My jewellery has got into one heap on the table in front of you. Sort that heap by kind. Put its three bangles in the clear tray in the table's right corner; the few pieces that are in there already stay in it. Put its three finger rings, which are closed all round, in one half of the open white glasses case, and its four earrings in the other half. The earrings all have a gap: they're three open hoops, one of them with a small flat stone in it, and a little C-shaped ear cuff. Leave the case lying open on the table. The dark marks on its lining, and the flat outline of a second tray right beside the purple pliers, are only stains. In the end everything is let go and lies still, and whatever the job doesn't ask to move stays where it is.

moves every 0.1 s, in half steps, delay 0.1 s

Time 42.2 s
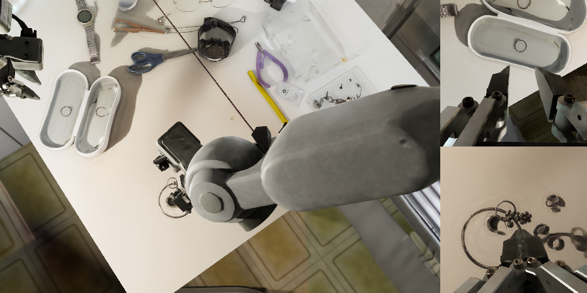C574 R500708289483597515568500574003e584575283 L434694327522597501506500400026e386576254

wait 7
R514492509
R529484517500502500498
R562478537502506502498
R589476550
R611484558500508500498e591478431
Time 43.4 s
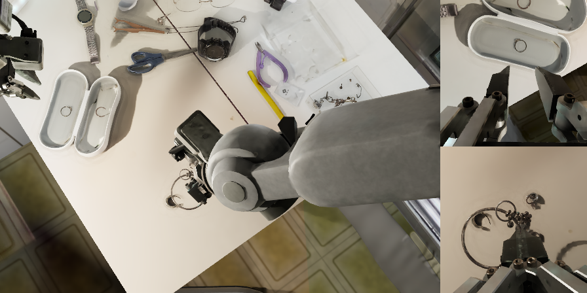C574 R508704293483597516568500574003e592574278 L434694327522597501506500400026e386576254

R617492564500508500498e577478430
R626498570502508498498
R628500570500510498498
R623500566500510500498e553494441
R622500570500508502498e535486448
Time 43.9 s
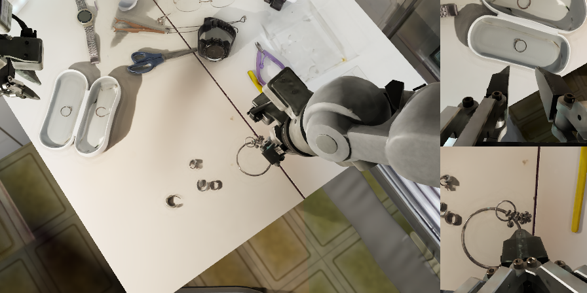C574 R539703309483597516571500571003e613573261 L434694327522597501506500400026e386576254

R628498572502508500498
R632500571502510498498
R626500568500508500498e511492477
R624500568500508500498e495484490
R619504566502508496498
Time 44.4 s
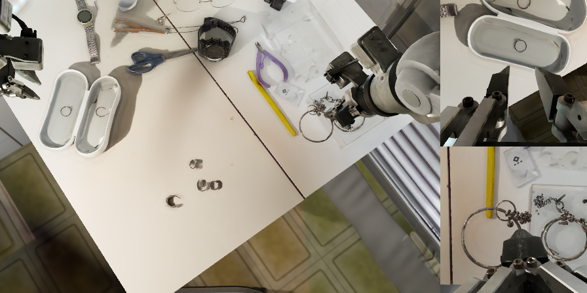C574 R566703324483597516573501568003e619572253 L434694327522597501506500400026e386576254

R607508559502506498498
R570532537e479500529
R543554522e470502544
R520556501496502496498
R510546497
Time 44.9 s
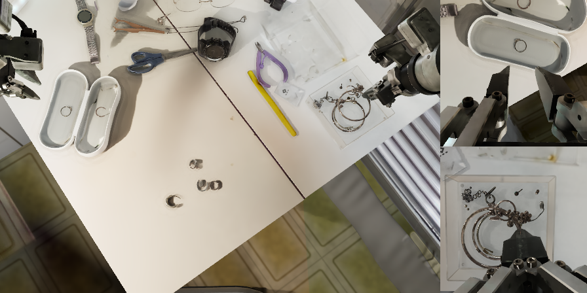C574 R584710334485597518576500566003e615572258 L434694327522597501506500400026e386576254

R502526500500500500514
R500510502500500500512e475486517
R500502504502500500509e475482515
R506500500
hold
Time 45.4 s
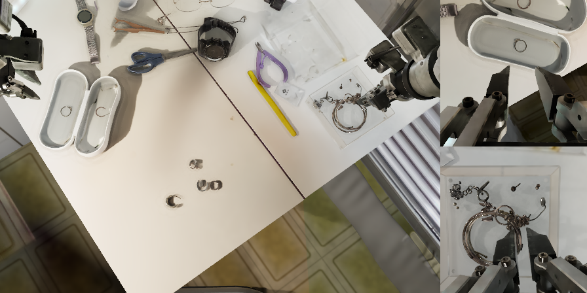C574 R585714334485597518576500565013e612572261 L434694327522597501506500400026e386576254

hold
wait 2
R500480502 L512502491500498500506
R500462502 L523504483500494500506
R498434502 L552508461500490498505
R500420500e475442471 L573510448500486500500
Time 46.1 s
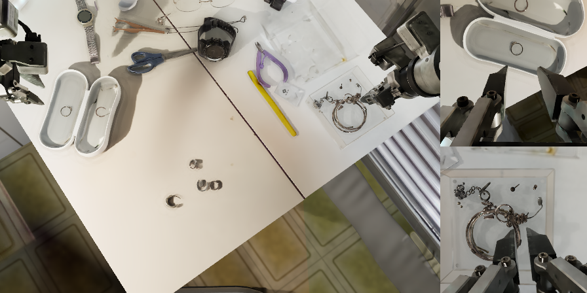C574 R585707334485597518576500565013e611568259 L438695325522598503512500401031e386577254

R500430504e465444482 L594514427498482500500
R504450504 L604516421500482500500
R504478498 L610518414498482500500
R502494498 L609520408498480498500
R502502496e471484514 L608520410498482500500e548474540
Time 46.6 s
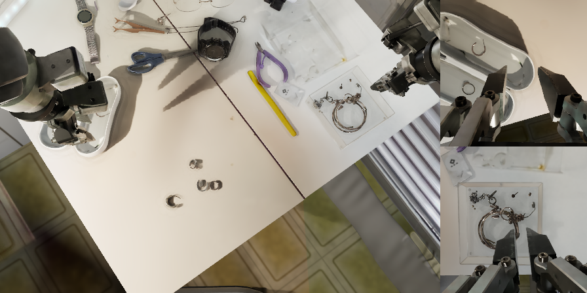C574 R584696335485597519576499565013e607560255 L460699309521598507531501405032e387578255

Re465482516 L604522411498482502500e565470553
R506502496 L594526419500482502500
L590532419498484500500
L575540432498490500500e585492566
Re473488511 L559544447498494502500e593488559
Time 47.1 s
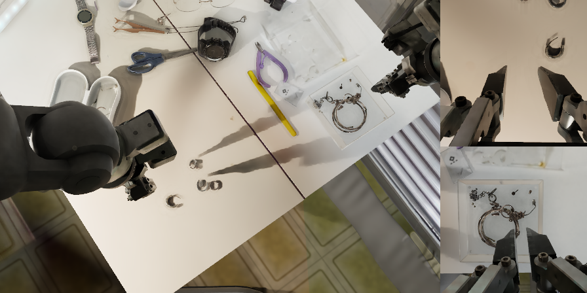C574 R585697334485597518576500565013e604558257 L485705291519598511549500413032e400576268

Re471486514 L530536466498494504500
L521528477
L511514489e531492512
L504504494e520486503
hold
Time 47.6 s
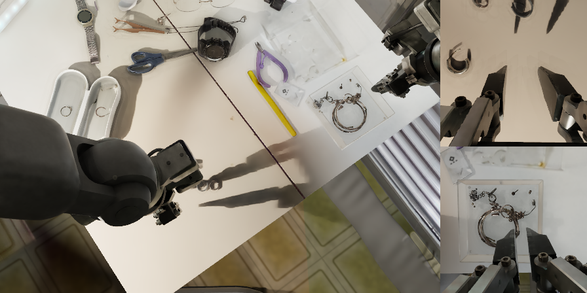C574 R585697334485597518576500565013e601557258 L492712284518598510551500414032e414575277

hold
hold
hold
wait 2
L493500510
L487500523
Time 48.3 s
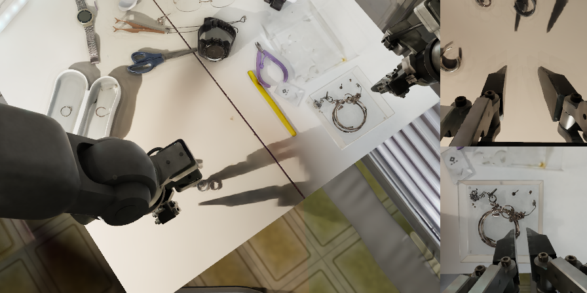C574 R585697334485597518576500565013e600556258 L492712284518598510551499414032e415573276

L473500551
L463500570e497478484
L460500574e507470486
L461498570
L473500551
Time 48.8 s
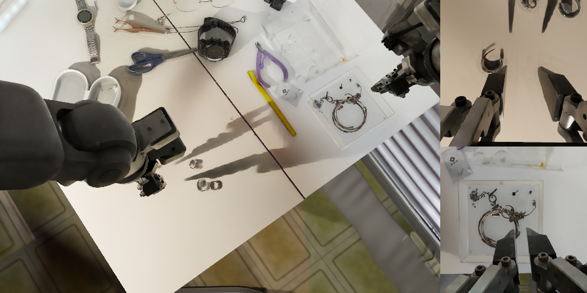C574 R585697334485597518576500565013e600556258 L484712298518598510551499414032e414570274

L480500539
L489500519e522480497
L494500508e524480499
L496500504
hold
